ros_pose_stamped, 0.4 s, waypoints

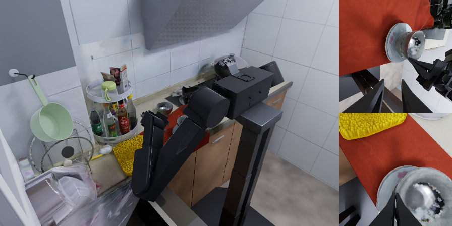R 267 34 108, 45 43 -78, 81 -56 17, 2. L 275 181 172, 14 -71 -69, 8 -69 72, 25. Camera -441 762 890, 63 -53 -56, -64 -76 0
right_pose: {position: {x: 0.2675, y: 0.0344, z: 0.1075}, orientation: {x: -0.823, y: -0.463, z: -0.321, w: 0.078}}
right_gripper: {position: 0.0018}
left_pose: {position: {x: 0.2748, y: 0.1810, z: 0.1716}, orientation: {x: 0.918, y: 0.062, z: 0.050, w: 0.388}}
left_gripper: {position: 0.0253}

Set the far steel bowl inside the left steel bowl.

right_pose: {position: {x: 0.2635, y: 0.0242, z: 0.0943}, orientation: {x: -0.826, y: -0.460, z: -0.317, w: 0.082}}
right_gripper: {position: 0.0000}
left_pose: {position: {x: 0.2739, y: 0.1884, z: 0.1660}, orientation: {x: 0.921, y: 0.072, z: 0.043, w: 0.379}}
left_gripper: {position: 0.0260}
